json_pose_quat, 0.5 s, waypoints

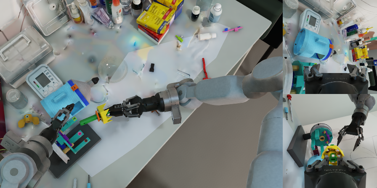R 481 -95 148, 40 91 4, 22 -14 97, 22. L 536 19 213, 45 -62 -64, 9 -68 73, 78. Camera 126 24 1280, 28 -21 -94, -59 -81 0
{"right": {"position": [0.481, -0.095, 0.148], "rotation": [0.055, 0.231, 0.655, 0.718], "gripper": 0.022}, "left": {"position": [0.536, 0.019, 0.213], "rotation": [0.376, 0.896, 0.131, 0.197], "gripper": 0.078}}

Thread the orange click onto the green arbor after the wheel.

{"right": {"position": [0.502, -0.078, 0.126], "rotation": [0.049, 0.106, 0.691, 0.714], "gripper": 0.000}, "left": {"position": [0.606, 0.106, 0.156], "rotation": [0.274, 0.923, 0.020, 0.268], "gripper": 0.089}}
